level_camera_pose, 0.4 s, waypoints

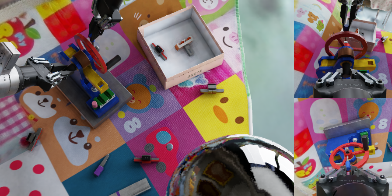R -137 869 531, -45 86 -25, 44 -3 -90, 11. L -202 933 470, 53 70 47, 67 -1 -74, 20. Camera 1113, 0 92 39, 100 0 0
R466717383455586475544497410011 L449733368553570547567499426020

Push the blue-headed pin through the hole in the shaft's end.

R466719383456586476545498411000 L450733368553570547567500426000
